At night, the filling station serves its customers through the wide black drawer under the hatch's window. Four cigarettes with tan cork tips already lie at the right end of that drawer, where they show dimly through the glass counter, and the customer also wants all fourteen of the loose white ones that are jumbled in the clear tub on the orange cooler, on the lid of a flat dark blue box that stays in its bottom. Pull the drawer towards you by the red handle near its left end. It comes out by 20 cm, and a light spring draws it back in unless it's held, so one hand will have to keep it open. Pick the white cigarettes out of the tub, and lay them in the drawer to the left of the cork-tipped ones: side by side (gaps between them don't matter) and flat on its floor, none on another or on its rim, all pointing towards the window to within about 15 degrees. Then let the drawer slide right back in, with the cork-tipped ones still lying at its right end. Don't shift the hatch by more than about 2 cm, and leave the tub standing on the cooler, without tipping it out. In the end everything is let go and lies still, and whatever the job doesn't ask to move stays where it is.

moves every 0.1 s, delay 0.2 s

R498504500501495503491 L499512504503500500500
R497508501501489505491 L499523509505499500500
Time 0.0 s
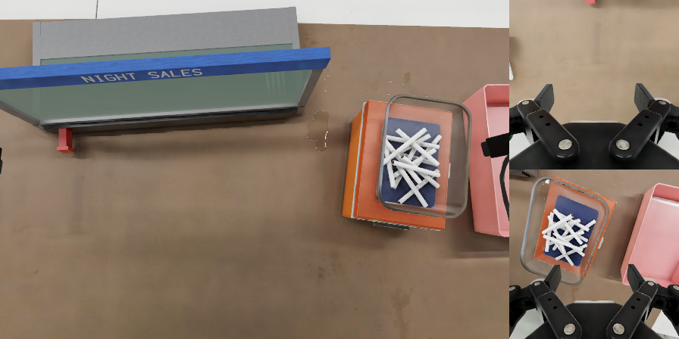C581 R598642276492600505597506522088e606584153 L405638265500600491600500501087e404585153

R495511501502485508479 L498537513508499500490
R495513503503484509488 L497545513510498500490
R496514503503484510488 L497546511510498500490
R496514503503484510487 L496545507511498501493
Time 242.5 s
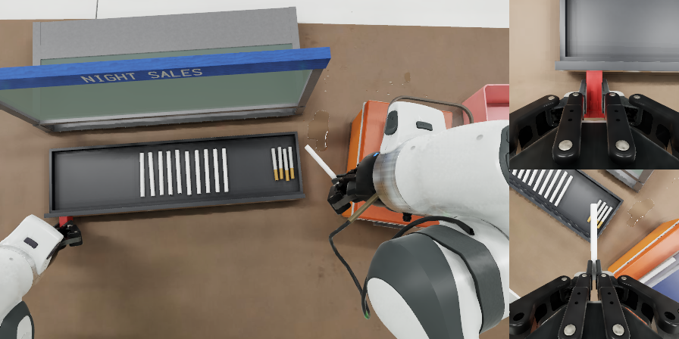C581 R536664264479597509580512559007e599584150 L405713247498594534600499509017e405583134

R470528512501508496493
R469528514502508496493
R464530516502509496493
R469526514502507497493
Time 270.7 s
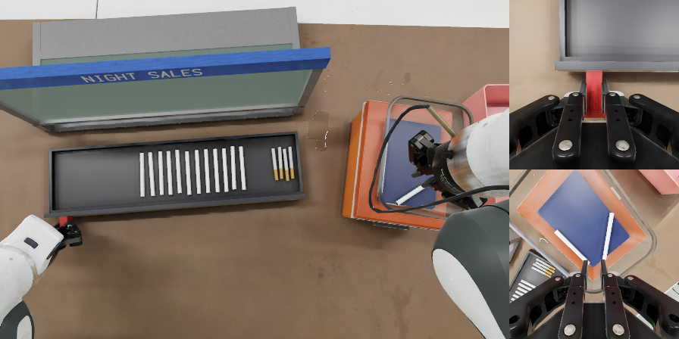C581 R575658265504600501561498421019e603583148 L405713247498594534600499508017e405583134

R506502497500505504500
R505503498500505504500
R503502499500504504500
R503502500500503504500
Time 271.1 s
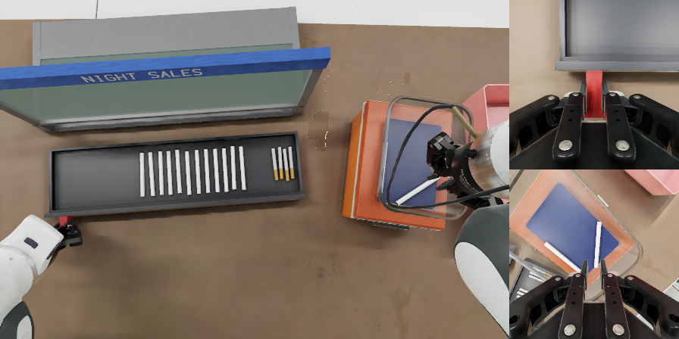C581 R580659264504600500557498418019e604583147 L405713247498594534600499508017e405583134

R502502501501503504500
R502502501501503504500
R502501501501503504500
R499500501501502504500
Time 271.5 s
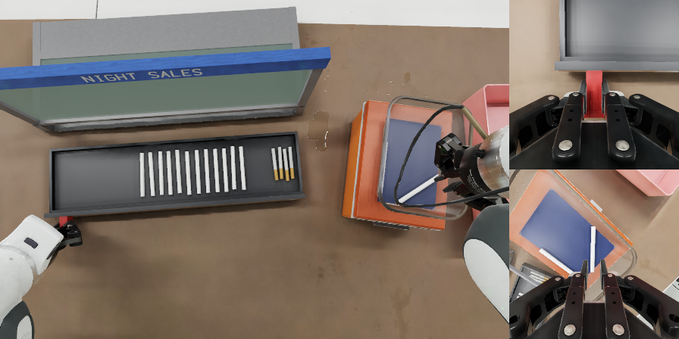C581 R583660263504600499554497416019e605583147 L405713247498594534600499508017e405583134

R496500502501502504500
R493499502502501504500
R492499502502501504500
R492499502502501504500
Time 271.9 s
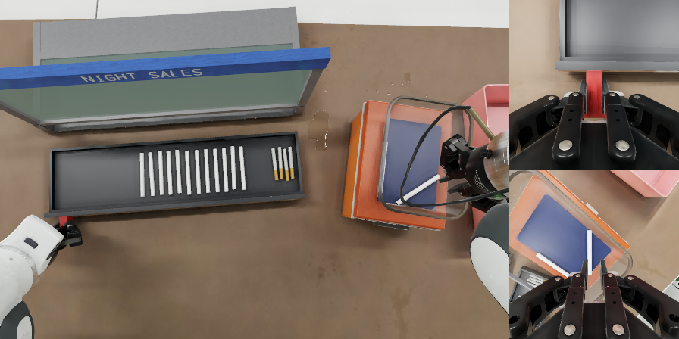C581 R585661263504600499553497415019e605583146 L405713247498594534600499508017e405583134

R492499503502501504500
R494500502501500504500
R496500502
R498500501
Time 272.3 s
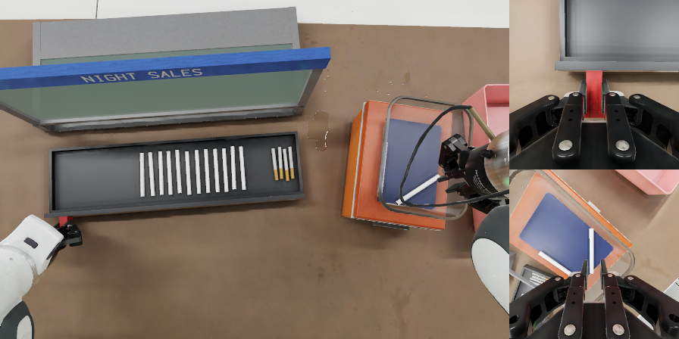C581 R583660263501600500552500415019e605583146 L405713247498594534600499508017e405583134

hold
hold
hold
hold
